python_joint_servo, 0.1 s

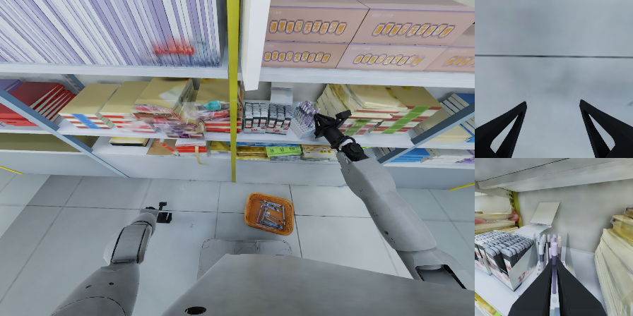R joints -2 -43 9 104 -42 -3 5, 662 -298 715, 93 37 6, 37 -93 1, 7. L joints 17 25 -4 -6 -4 22 27, 308 576 49, 0 0 -100, 0 -100 0, 89. Torso joints -611. Base. Camera 159 61 1153, 53 0 -85, 2 -100 1
right.servo_j([-0.038, -0.745, 0.164, 1.821, -0.739, -0.052, 0.088])
right.gripper.move(0.007)
left.servo_j([0.292, 0.443, -0.066, -0.113, -0.066, 0.377, 0.467])
left.gripper.move(0.089)
torso.move(-0.611)
base.move(0.000, 0.000, 0.000)

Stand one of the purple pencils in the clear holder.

right.servo_j([-0.036, -0.743, 0.166, 1.817, -0.736, -0.044, 0.089])
right.gripper.move(0.002)
